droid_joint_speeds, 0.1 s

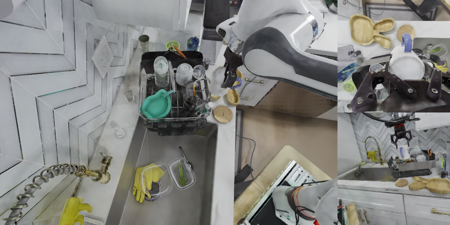R joints -7 -6 7 -105 -2 103 -38, 551 -8 253, 5 -6 -100, -62 78 -7, 81. Camera 379 423 765, 35 -29 -89, -65 -76 0

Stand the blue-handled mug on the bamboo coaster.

[-0.02, -0.09, -0.05, -0.25, 0.03, 0.12, -0.12, 0.53]
